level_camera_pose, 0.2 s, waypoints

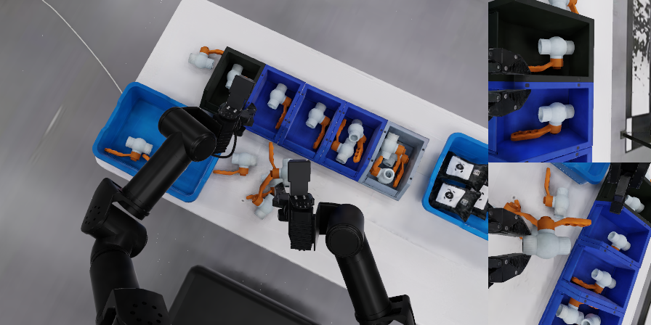R 115 1285 182, -3 89 45, 100 2 2, 28. L 5 1343 419, 25 82 52, 90 0 -43, 23. Camera 1410, 0 98 19, 100 0 0
R529821295497589545600502502028 L501836355525582552590500457023

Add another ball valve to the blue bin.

R537823299503588547600500493000 L501836354525582551590500457000
